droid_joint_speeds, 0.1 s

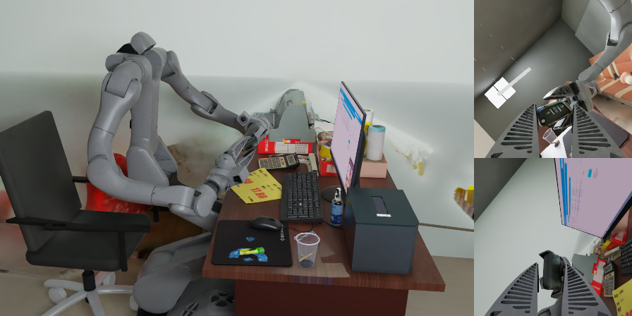R joints -104 -28 14 -99 83 -59 57, 403 -105 252, 42 84 34, 38 18 -91, 48. L joints 61 40 44 -83 -25 -53 -54, 403 -83 257, -8 -99 7, -72 0 -69, 66. Camera 548 -1760 810, -11 93 -34, 99 11 0

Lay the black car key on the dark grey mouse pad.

[0.00, -0.01, 0.00, 0.00, 0.01, 0.01, 0.00, 0.59, 0.00, 0.00, 0.00, 0.00, 0.00, 0.00, 0.00, 0.48]
